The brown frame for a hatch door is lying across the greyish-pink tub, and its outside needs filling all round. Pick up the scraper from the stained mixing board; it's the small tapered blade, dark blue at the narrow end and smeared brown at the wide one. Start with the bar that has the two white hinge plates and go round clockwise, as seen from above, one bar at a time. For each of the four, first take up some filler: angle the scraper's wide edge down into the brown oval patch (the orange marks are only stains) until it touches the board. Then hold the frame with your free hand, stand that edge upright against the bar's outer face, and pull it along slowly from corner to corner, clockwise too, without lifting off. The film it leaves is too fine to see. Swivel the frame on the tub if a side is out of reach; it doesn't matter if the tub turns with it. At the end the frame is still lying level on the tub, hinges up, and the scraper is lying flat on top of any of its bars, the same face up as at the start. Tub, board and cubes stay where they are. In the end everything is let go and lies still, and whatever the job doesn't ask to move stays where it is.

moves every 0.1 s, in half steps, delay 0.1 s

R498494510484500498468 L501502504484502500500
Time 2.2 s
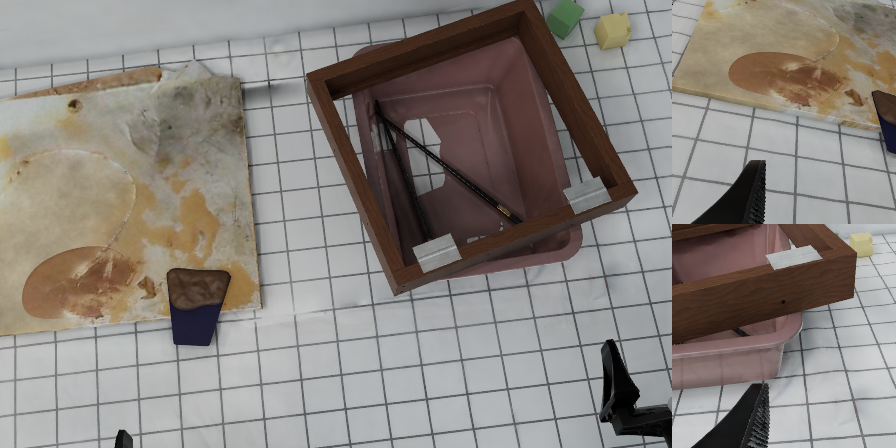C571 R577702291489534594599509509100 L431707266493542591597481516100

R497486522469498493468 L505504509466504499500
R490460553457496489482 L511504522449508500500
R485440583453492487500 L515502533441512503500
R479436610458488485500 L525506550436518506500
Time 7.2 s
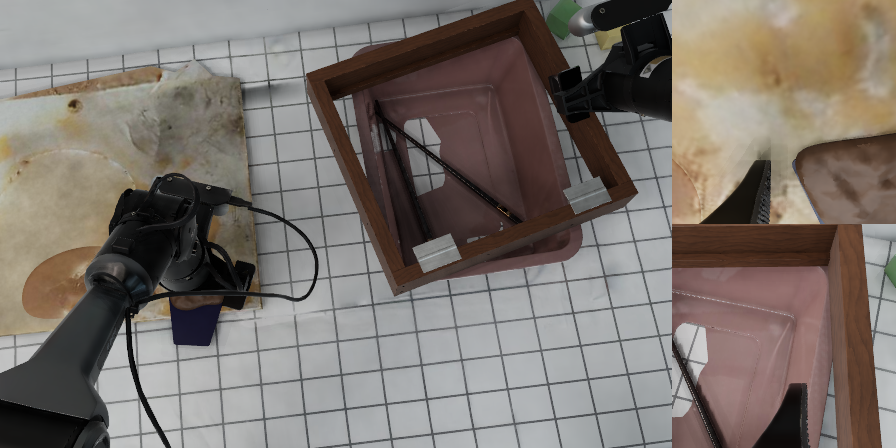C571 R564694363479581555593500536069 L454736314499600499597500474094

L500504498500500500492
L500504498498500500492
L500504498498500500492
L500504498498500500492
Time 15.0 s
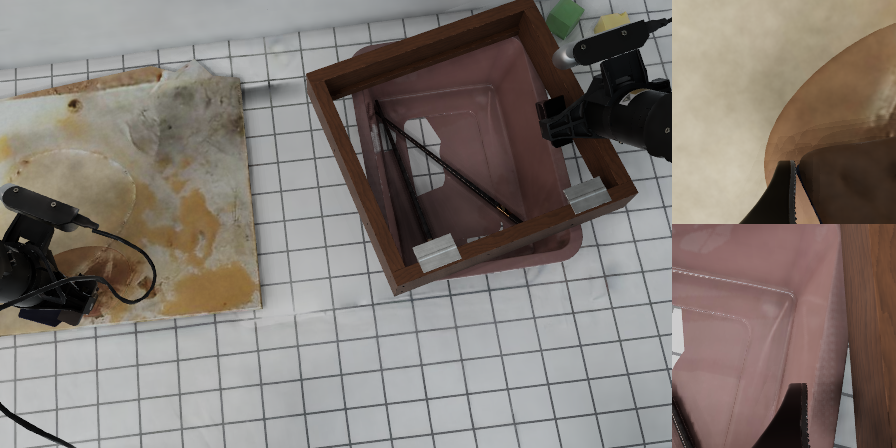C571 R564711363479581555594500535069 L416731312507599514592499461076

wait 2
L500504498
L499510494
L499514494
L501520494
L500518498
L500518500
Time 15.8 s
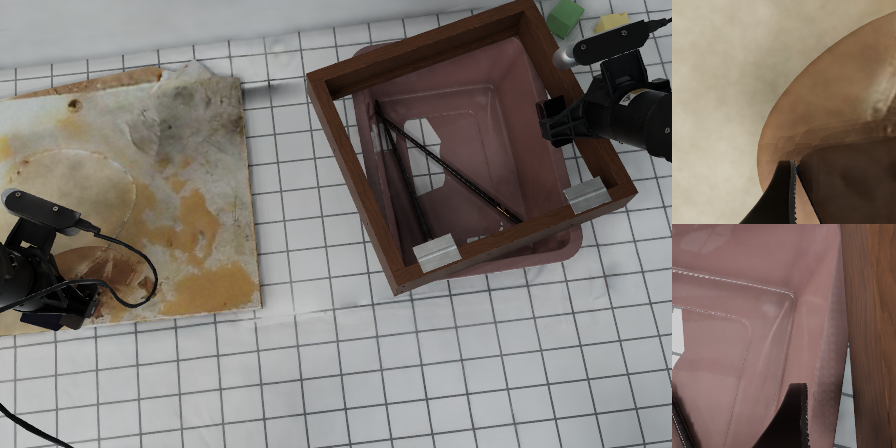C571 R564711363479581555594500535069 L416732311507599513592498461076

L500516502
L500516502
L500514502
L500514500
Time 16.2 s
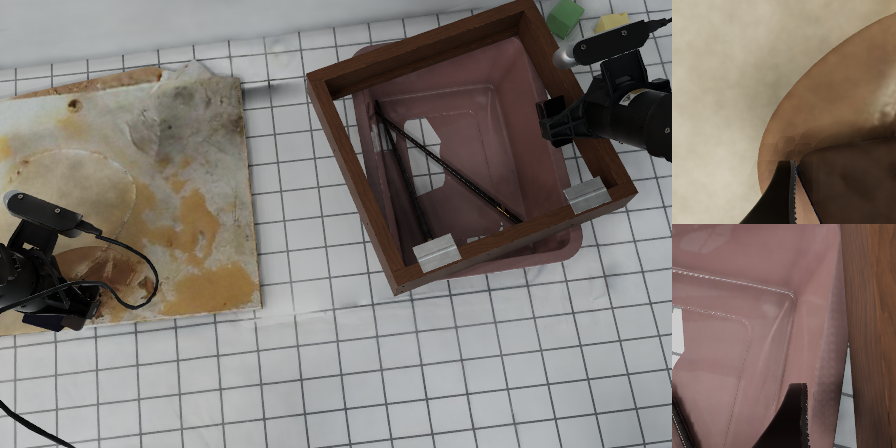C571 R564711363479581555594500535069 L416734311507599513592498461076

L500516500
L500520500
L500500500
hold
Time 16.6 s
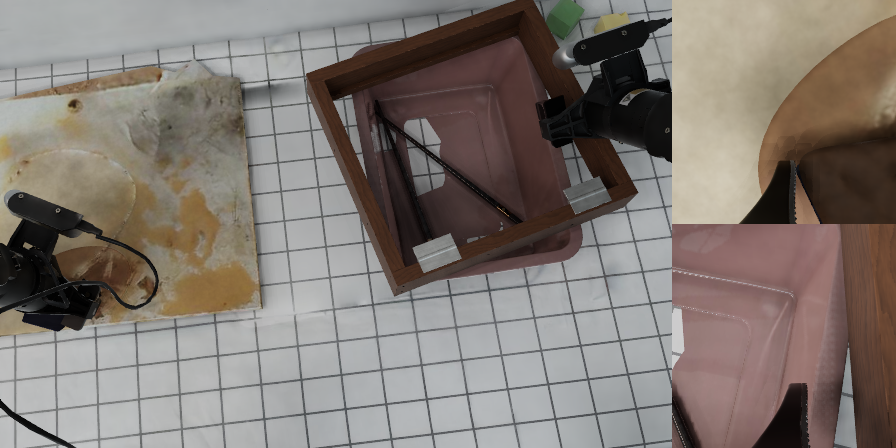C571 R564711363479581555594500535069 L416734311507599513592499460076

hold
hold
R500502500500500500460
R500502500500500500460 L500504498
R500502500500500500460 L499506496499500494490
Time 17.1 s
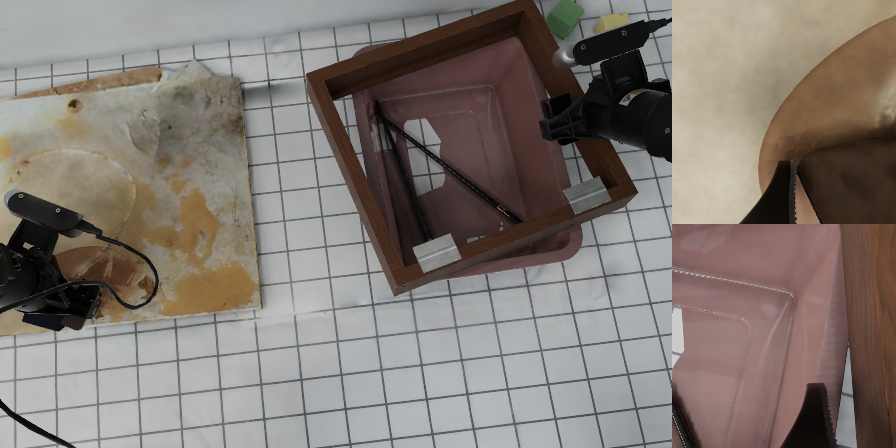C571 R564711363479581555594500535044 L416734311507599513592499460076

R500502500502500500466 L499508494498502490490
R500500500502500500478 L500508490498502486490
R502500500500502500485 L500508488496502485490
R500500500500502500485 L500500484496500489490
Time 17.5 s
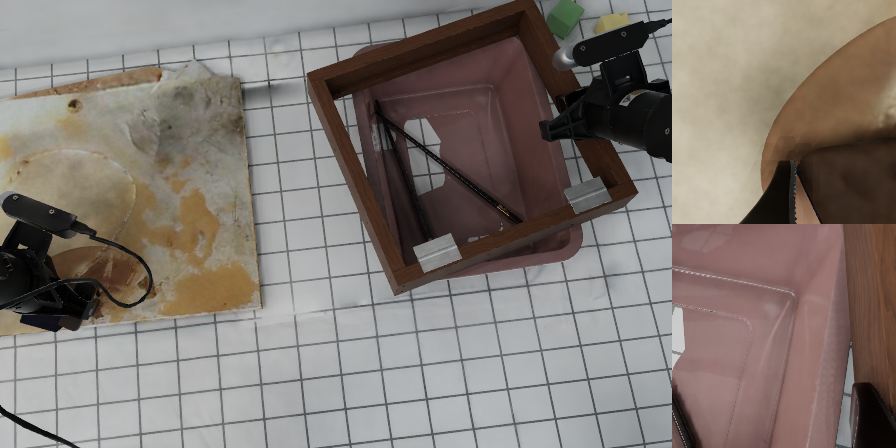C571 R564711363479581555594500535016 L415734311511598514592495460076

R502500500500502500485 L501494480497500493490
R502490500 L503482480
R502478500 L503468482
R500476500 L502464486
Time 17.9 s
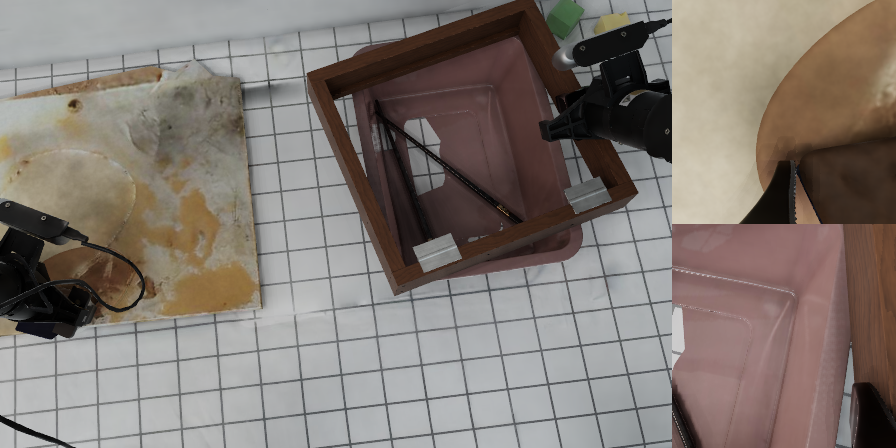C571 R564711363479581555594500535016 L415733309514598513592492461076

R500476500 L502470488
R500476500 L501474492
R500474500 L499476494
R500472500 L499476494
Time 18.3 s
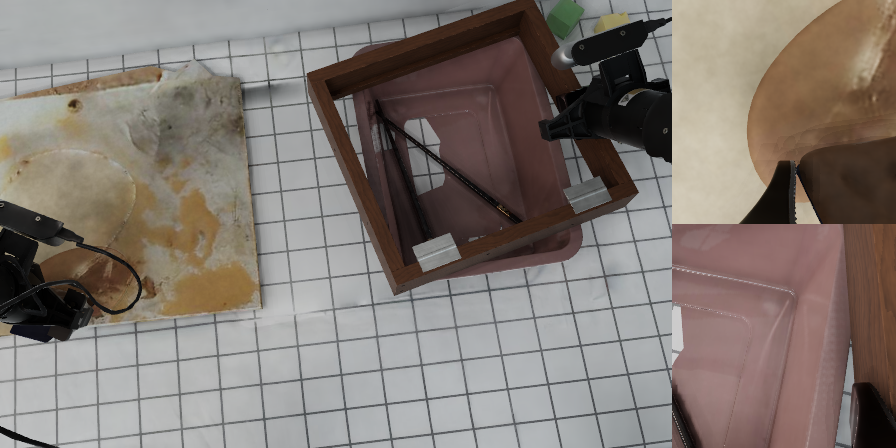C571 R564711363480581555594500535016 L416729307515598513591491460076

R500470500 L497474495
R500470500 L496478499
R500472502 L496484501
R500472502 L496488501
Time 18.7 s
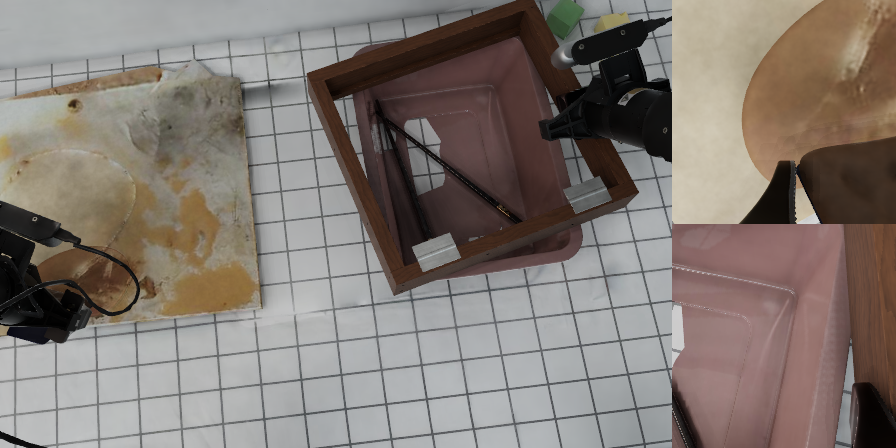C571 R564711363480581555594500535016 L416727306516598512591490460076

R500472502 L496490501
R500474502 L496490501
R500476502 L498492502
R499480504 L498494500
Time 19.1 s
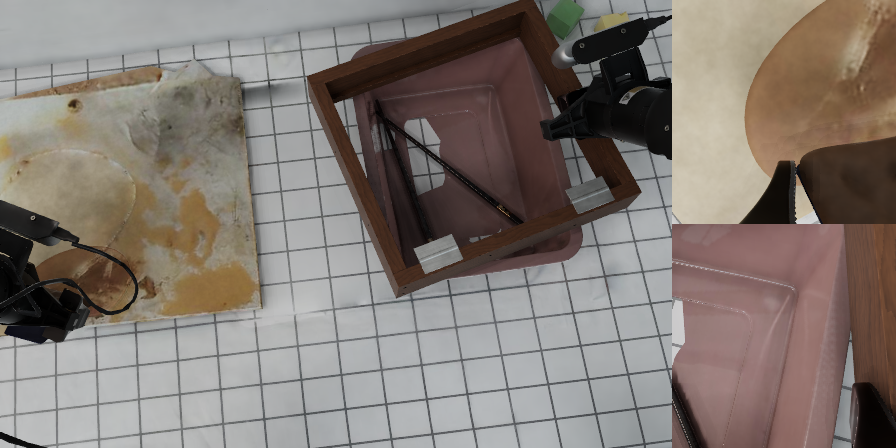C571 R565710362480582553593499536016 L415726307515598513591491460076

R499482506506502503490
R499484508505504505490
R501488508505504505490
R499490508503504505490
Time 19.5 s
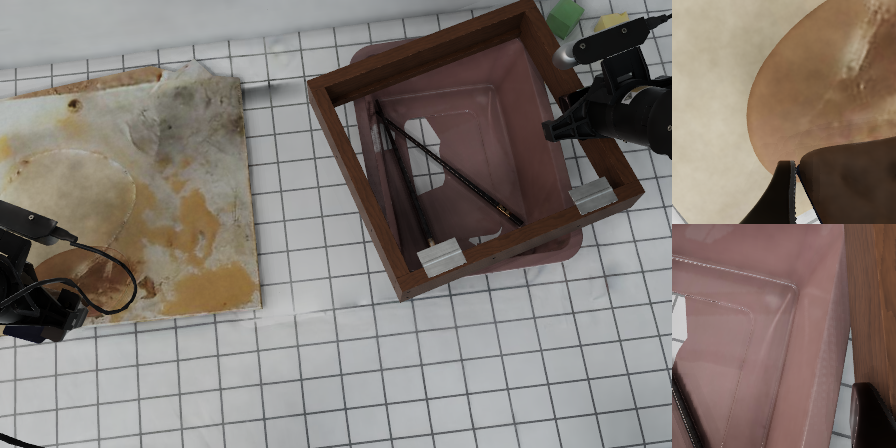C571 R565709362480582553593499537016 L415726307515598513591491460076

R499492506
R499494506
hold
hold
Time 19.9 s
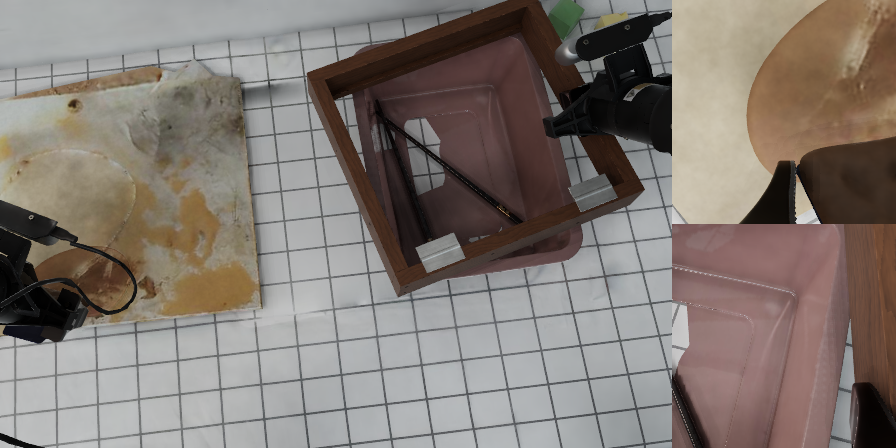C571 R565708362479581554593500536016 L415726307515598513591491460076

hold
hold
R506498485500516500490 L525482498513512506490
R511494467500530500490 L547464495526522512490
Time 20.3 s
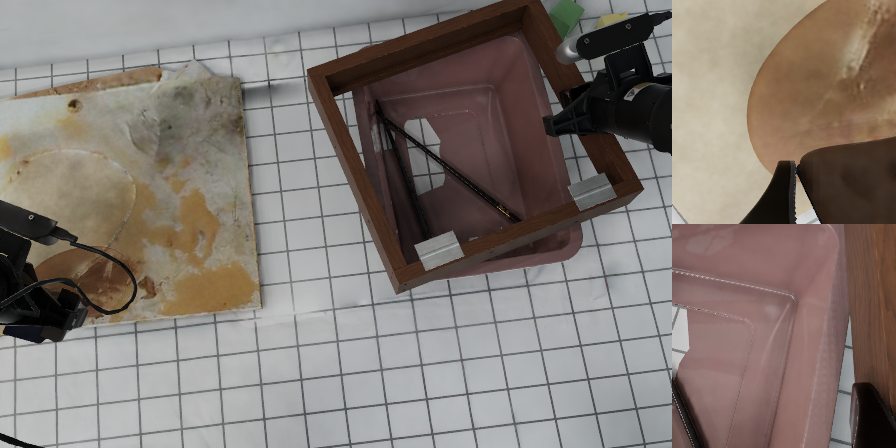C571 R565708362480581555594500534016 L415725306515598513591491460076

R513496451500542500490 L574446491542534519490
R510502447500544500490 L590436494553544522490
R506506446500544500490 L598436495559548521490
R504506448500544498490 L602436495561550522490
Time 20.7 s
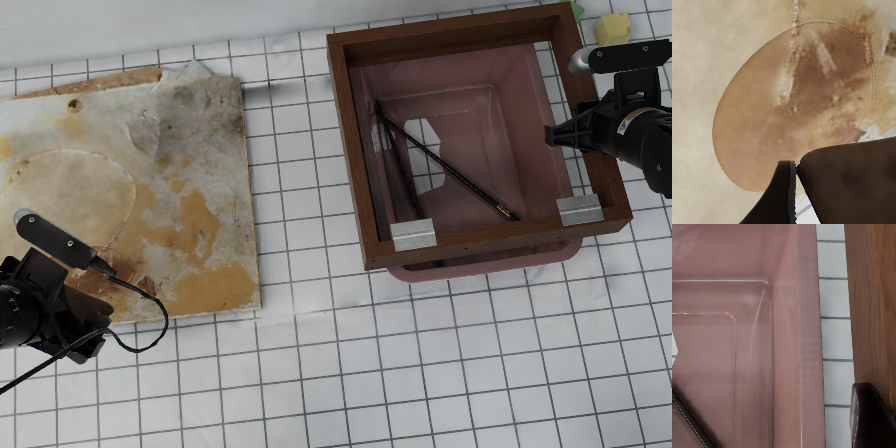C571 R567707355493582557599501511016 L427716304510594532582510444076

R500502449502544498490 L608444494560550519490
R498500449502544498490 L610448495558552517490
R493500450502544498490 L619458492556554515490
R491498450503544496490 L623462490554556514490
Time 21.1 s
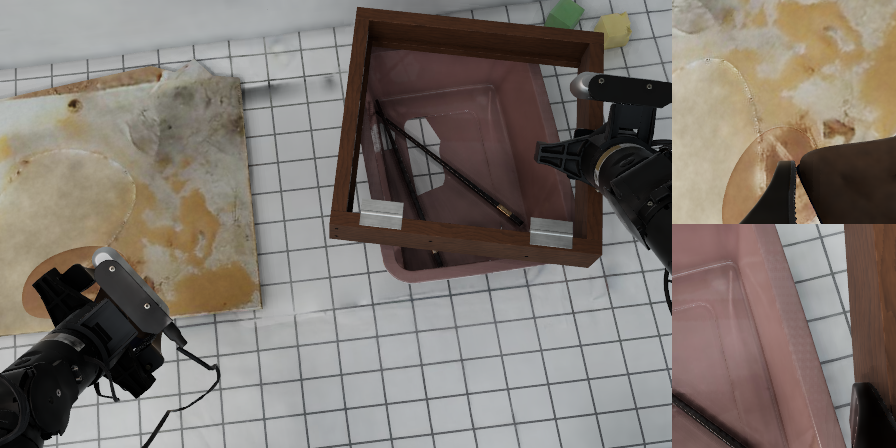C571 R567707345510582556598501480016 L447706301516579559556542429076

R489498452503544496490 L631470488552558514490
R487496453503542494490 L638476487550560514490
R487496455503542494490 L646480484550560514490
R485494455503542492490 L650480483550558514490
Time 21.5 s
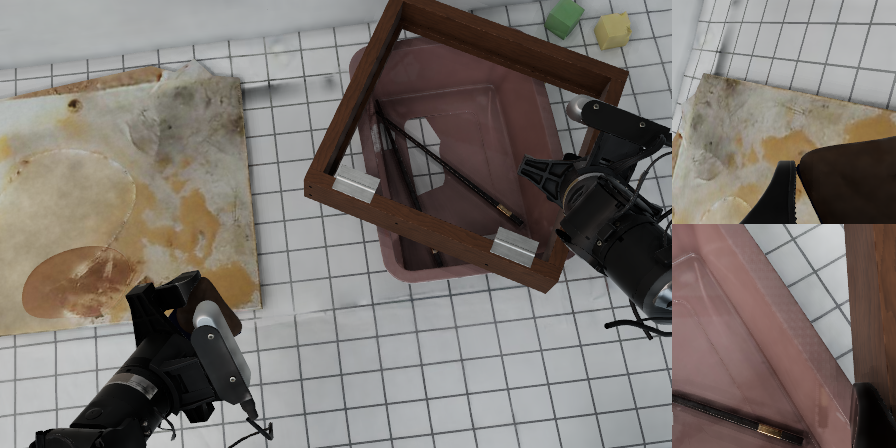C571 R564708337522583551590502457016 L467702299531565569530562428076

R492492474503528492490 L657482481552556514490
R499492496503512490490 L663484478554556514490
R503494509503498490490 L667484477556550515490
R504496511504494488490 L670482475557544511490
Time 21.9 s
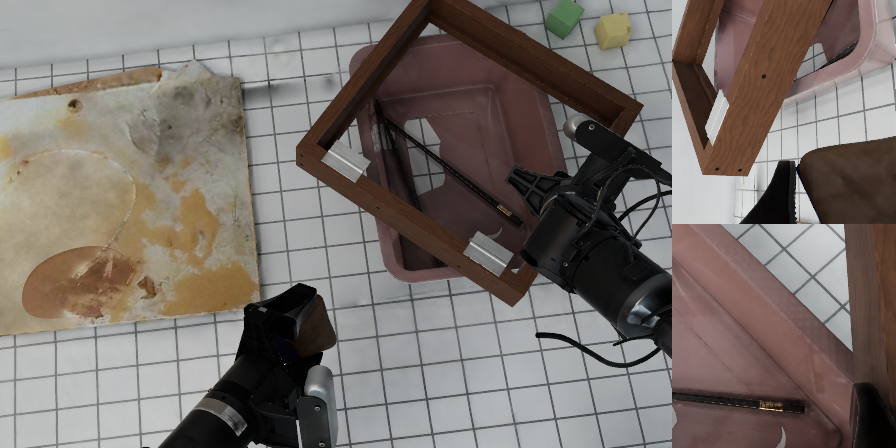C571 R562707331530583546581503442016 L494700295551549570501582442076

R504510511502494488490 L669484491563534510490
R506524511502494488490 L669488504566526506490
R509530507502494490490 L659510532568512506490
R511534506501494492490 L649528555568502506490
